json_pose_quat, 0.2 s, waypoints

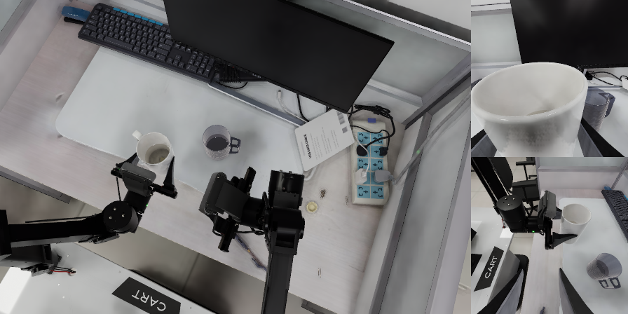R 298 -68 334, -8 84 -53, 100 9 -2, 41. L 361 117 209, 100 8 -2, 8 -100 -3, 80. Camera 192 -175 1147, 26 12 -96, 43 -90 0
{"right": {"position": [0.298, -0.068, 0.334], "rotation": [0.362, -0.595, -0.641, -0.321], "gripper": 0.041}, "left": {"position": [0.361, 0.117, 0.209], "rotation": [0.038, -0.713, -0.019, -0.700], "gripper": 0.080}}

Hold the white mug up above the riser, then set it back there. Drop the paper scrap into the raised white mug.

{"right": {"position": [0.296, -0.091, 0.331], "rotation": [0.355, -0.612, -0.618, -0.343], "gripper": 0.042}, "left": {"position": [0.385, 0.138, 0.230], "rotation": [0.002, -0.687, -0.028, -0.726], "gripper": 0.039}}
